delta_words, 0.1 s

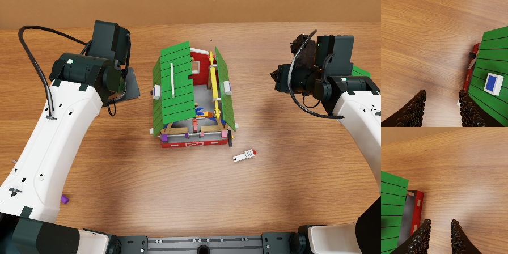R 238 604 374, -27 75 61, 96 26 12, 21. L -180 566 306, -14 91 38, 96 2 29, 37. Camera 789, 0 94 35, 100 0 0

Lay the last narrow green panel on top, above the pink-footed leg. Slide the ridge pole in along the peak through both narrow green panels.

R right 43 down 7 away 16 cw 3 tipright 3 close 1 L left 36 down 6 near 15 ccw 3 open 1
